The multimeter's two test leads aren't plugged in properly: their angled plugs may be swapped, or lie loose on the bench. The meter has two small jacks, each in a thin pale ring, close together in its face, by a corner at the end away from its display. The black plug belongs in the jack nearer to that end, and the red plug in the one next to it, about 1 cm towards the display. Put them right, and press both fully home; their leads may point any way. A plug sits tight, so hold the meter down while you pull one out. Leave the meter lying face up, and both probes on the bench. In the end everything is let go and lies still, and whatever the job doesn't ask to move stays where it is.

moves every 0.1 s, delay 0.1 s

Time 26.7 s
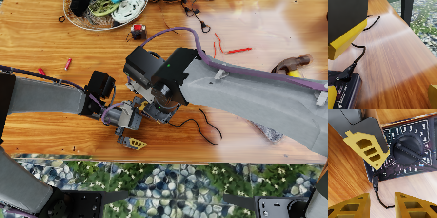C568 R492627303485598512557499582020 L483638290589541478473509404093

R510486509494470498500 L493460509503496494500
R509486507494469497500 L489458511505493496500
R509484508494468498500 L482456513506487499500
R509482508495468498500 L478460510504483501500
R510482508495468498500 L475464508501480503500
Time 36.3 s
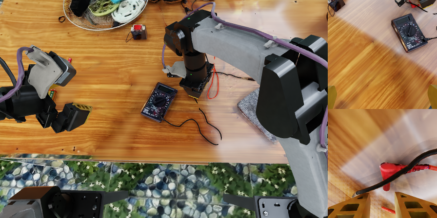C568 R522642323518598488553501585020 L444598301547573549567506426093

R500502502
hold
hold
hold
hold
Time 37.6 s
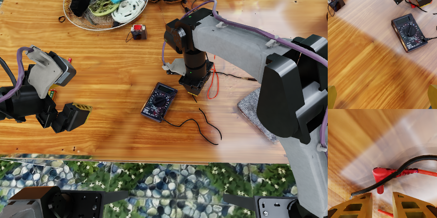C568 R520641326515599493553498584016 L444598301547573549567506426093

R496511499496499498500
R499513496495499497500
R501512493495499496500
R501510493495499497500
R501509493495499497500
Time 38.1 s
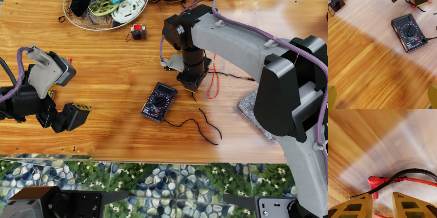C568 R519641328514599494554498584016 L444598301547573549567506426093

R502509493495499497500
R502509493495499497500
R502508494496499497500
R502508494497499498500
R501507495497499498500
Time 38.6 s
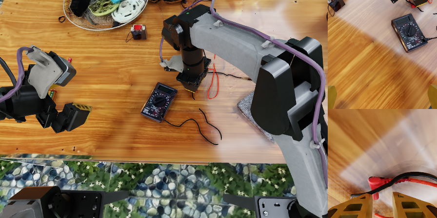C568 R519642327515598492554499584016 L444598301547573549567506426093

R501507495498499498500
R501507495
R501506496
R499505498
R499504498
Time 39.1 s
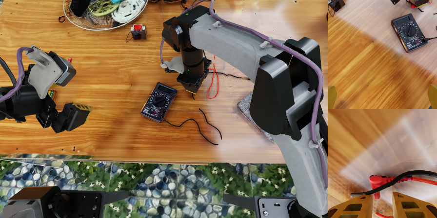C568 R520642326517598490553500585016 L444598301547573549567506426093

R498503500
R497502502
R496500503
R496500503
R496500503
R496500503
R497500503
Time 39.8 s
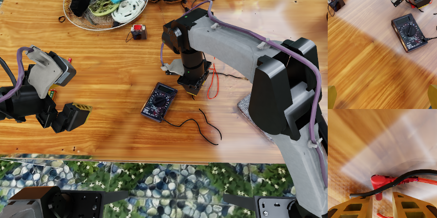C568 R520643325519598489553500585016 L444598301547573549567506426093

R497500503
R498499503
R498499503
R499499503
R497499504
R495499504
R493499505
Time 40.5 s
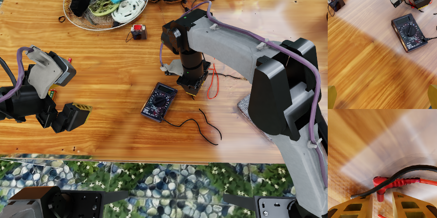C568 R520643325518598489553500585016 L444598301547573549567506426093

R490499506
R493498505
R497498503
R499498502
R499498502
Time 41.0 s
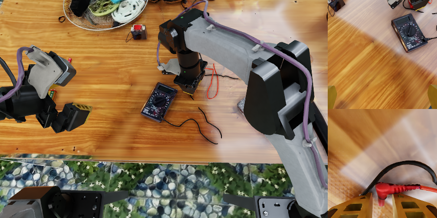C568 R518644326517598490552500585016 L444598301547573549567506426093

R499498502
R499498502
R500498502
R500498502
R501498501
R501498501
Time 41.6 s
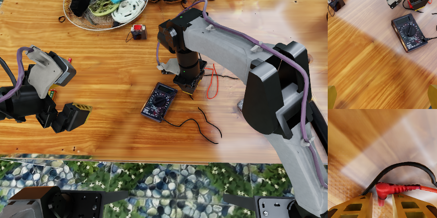C568 R517644327517598490552500585016 L444598301547573549567506426093

R501498501
R501498501
R501498501
R501498501500500500485
R501498501500500500485
R502498501500500500493
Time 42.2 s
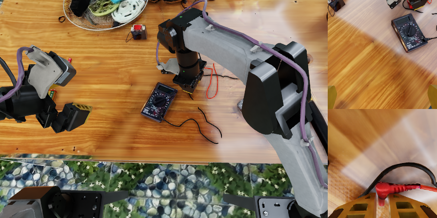C568 R517644327517598489553500585008 L444598301547573549567506426093

R502498500500500500493
R502498500500500500493
R502498501
R502498500
R501498500
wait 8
R501497499501500501493
R501495498
R501491496503500504493
R501486494505500506493
R500484493507501510493
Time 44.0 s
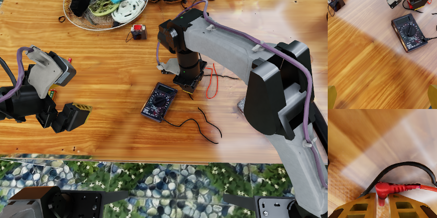C568 R518644325516598490553500585008 L444598301547573549567506426093

R495481496511501514493
R490480500515501520493
R486481503519501524493
R483482507522502527493
R481483511524502528493
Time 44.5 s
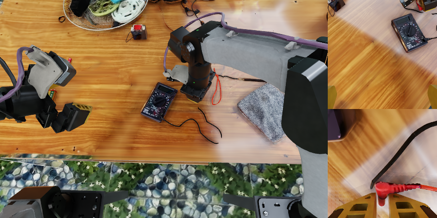C568 R519643317501600498553501584008 L444598301547573549567506426093

R479483513525503529494
R478483514525503529493
R478481514525504530493
R477482513524504530493
R477482511524503530493
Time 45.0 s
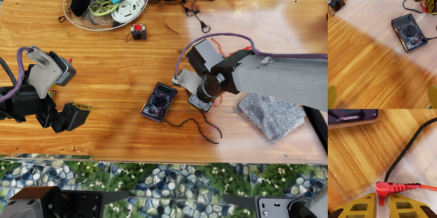C568 R518643314475595520556498583008 L444598301547573549567506426093

R477482509523503530494
R477482507523502530494
R478483505522502530494
R479483503522502530494
R481483501521502529494
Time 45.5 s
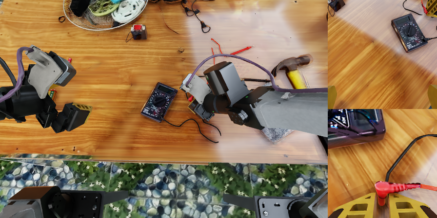C568 R515642313451576542561495579008 L444598301547573549567506426093

R483484499520502527493
R483485497519501526494
R482488497517500523493
R484490497514499519493
R487491496509499514493
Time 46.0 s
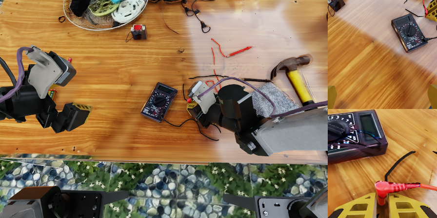C568 R512642313437552558565495575008 L444598301547573549567506426093

R490494495506498510493
R491498494505498508493
R493498494504498507493
R494500494503498506493
R495502493501498504493
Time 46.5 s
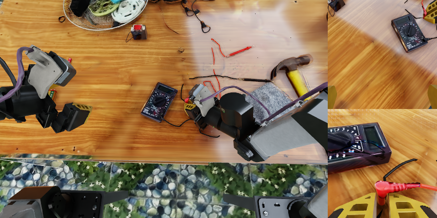C568 R511642313434544561566496575008 L444598301547573549567506426093

R495502493501498503493
R496503493
R497503493
R498503493
R498503492
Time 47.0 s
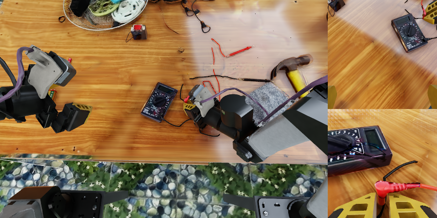C568 R510642314433541561566496575008 L444598301547573549567506426093

R498503492
R498503493
R498503494
R499503495
R500503496
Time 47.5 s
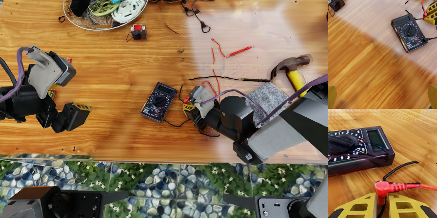C568 R509642313432540561566496575008 L444598301547573549567506426093

R500503497
R500503498
R500503498
R500503498
R500503498
R500503499
R500503499
R500503499
R500503499
R500503499
R500503499
R500502499
R501503499
R501502499
R501500499
R501498499
R500494499
R500489499
R497488496
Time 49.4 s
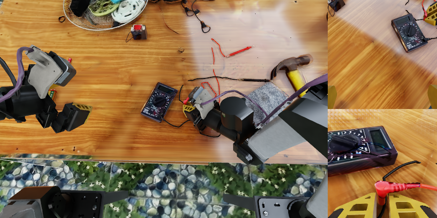C568 R509642312431541560565497576008 L444598301547573549567506426093

R494488494500500501494
R492489493501500502494
R492490494502501503494
R494489497502501503493
R495491498503501503493
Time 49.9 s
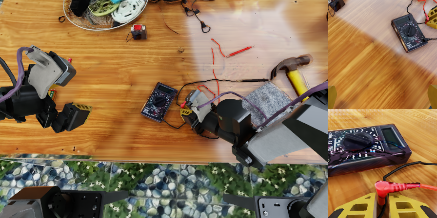C568 R506642308429542557562499578008 L444598301547573549567506426093

R496493499503502503494
R497492501503502503493
R498495503503503502494
R500498504503503502494
R500498505503503502493
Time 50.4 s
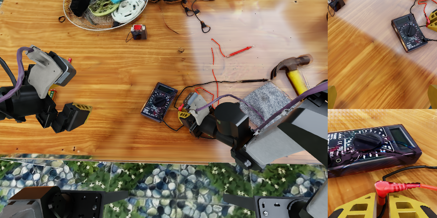C568 R505642306428541556562500579008 L444598301547573549567506426093

R501499505503503501494
R501501505502503500493
R502502505502503500493
R502503505501503500494
R502503504501503499493
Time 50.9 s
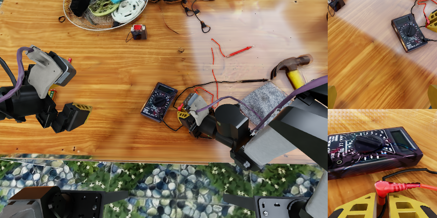C568 R504642307427538557562500579008 L444598301547573549567506426093

R503502504501503499493
R503502504501503498493
R503503504500503498493
R503503504500503498493
R503503504500503498494
R503502504501503498494
R503502504501503498494
R503502504501503498494
R503503504500503498494
R503503504500503498494
R503503504500503498494
R503502504501503498494
R502499502500501499494
R500497500499500499494
R500492500
R500488500
R500482500500499500494
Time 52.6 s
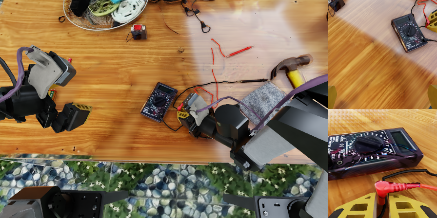C568 R504642306428539557562500579008 L444598301547573549567506426093

R499476502502499501494
R504477507503499502494
R508477513505501502494
R512476521507503503494
R515475526508504504493
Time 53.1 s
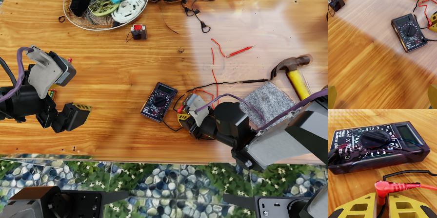C568 R505642304427544552559503581008 L444598301547573549567506426093

R516475530510506504494
R516475532511508504494
R511479527511507503494
R507484524511506503494
R506488521510505503494
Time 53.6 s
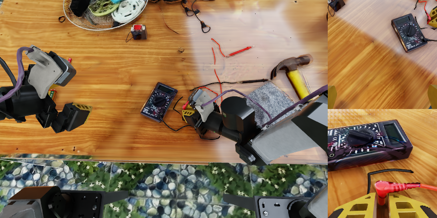C568 R508642308427544553560504580008 L444598301547573549567506426093

R506490521509506502494
R507493519507506501494
R507494518506506500494
R508497518506506500494
R508500517505506499494
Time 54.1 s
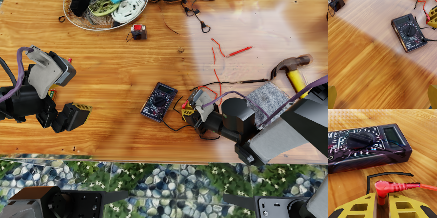C568 R508642308426540554560503580008 L444598301547573549567506426093

R509501516504506498494
R509501516503506498494
R510501515502506497494
R509501515502506497494
R510501515502506497494
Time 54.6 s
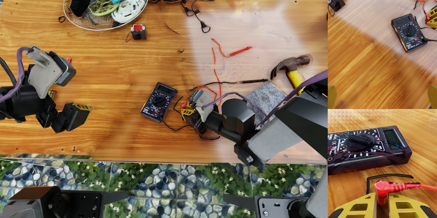C568 R507642309425538554560502580008 L444598301547573549567506426093

R510501515502506497494
R510501515502506497494
R509501514502506497494
R508501511502505498494
R507501507501504498494
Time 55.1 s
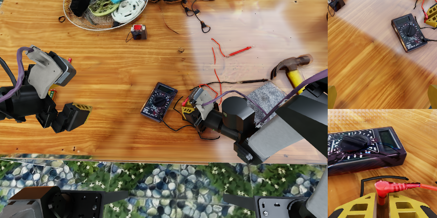C568 R508642311426538556561501580008 L444598301547573549567506426093

R506501506501504499494
R506501505501504499494
R505501504501503499494
R504501503
R503501502
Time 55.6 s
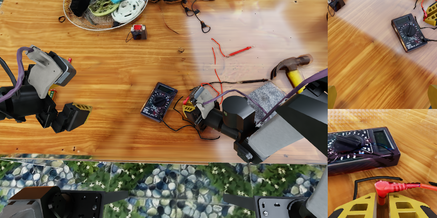C568 R509642312428538558562499578008 L444598301547573549567506426093

R502501501
hold
hold
hold
hold
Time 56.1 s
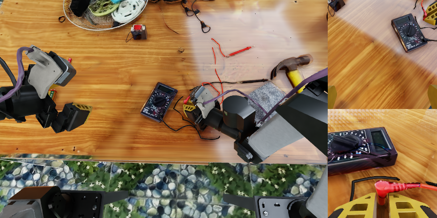C568 R509642313429538559563499578008 L444598301547573549567506426093

R500502499
R500503499
R500503499
R500504499
R500504498498500500508
R500504498
R500504498
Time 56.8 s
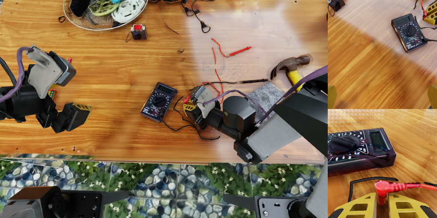C568 R509642313429537559563498577008 L444598301547573549567506426093

R500504498
R500504498
R500504498498500499514
R500504498
R498502497
R495502494498497500491
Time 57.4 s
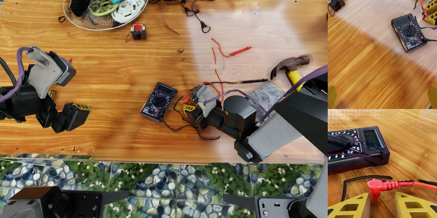C568 R511642314430538561565498576021 L444598301547573549567506426093

R495502494499497500491
R495502494499497500495
R495502494499497500500
R495502494499497500500
R495502494499497500500
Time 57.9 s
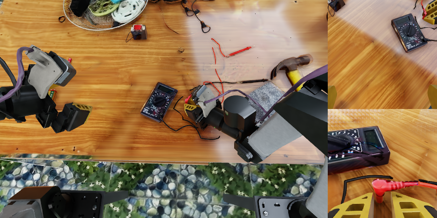C568 R511642314430538561565499576013 L444598301547573549567506426093

R497501493499497500500
R498500492499497500500
R501497489499497500500
R504494486499497500500
R507491484499497500500
R508488482500497500500
R505485484499493500504
R501482486498490499500
R496480489496483497500
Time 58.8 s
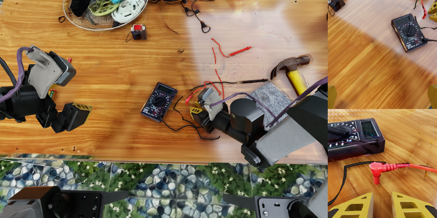C568 R517642311434543561567498574016 L444598301547573549567506426093

R490478489495476495500
R484474491495471494500
R480471493496468494500
R479467492497466495500
R478463492499465496500
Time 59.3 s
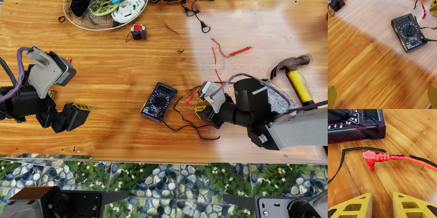C568 R519643311433563539551501586016 L444598301547573549567506426093

R478459492500465497500
R478456492501465498500
R479455493502466498500
R480458494502466498500
R481465493502467497500
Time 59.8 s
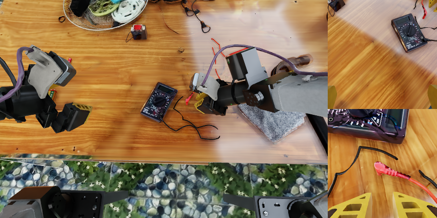C568 R517636312436576513520501598016 L444598301547573549567506426093

R483473491501468497500
R484477491501468496505
R483478493502469496505
R483479496504469496500
R483480496505470496500
